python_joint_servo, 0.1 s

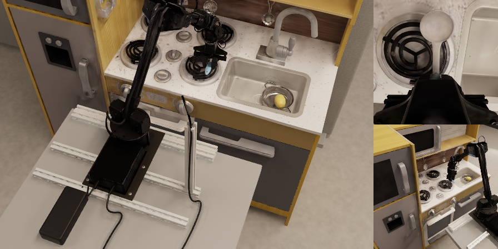R joints -14 36 4 0 48 -19, 364 -87 130, 2 0 -100, 10 -100 1, 16. Camera -637 -380 1186, 57 21 -79, 34 -94 0
arm.servo_j([-0.236, 0.623, 0.073, -0.002, 0.832, -0.326])
arm.gripper.move(0.016)

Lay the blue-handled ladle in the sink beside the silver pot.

arm.servo_j([-0.347, 0.686, 0.004, 0.002, 0.838, -0.516])
arm.gripper.move(0.000)
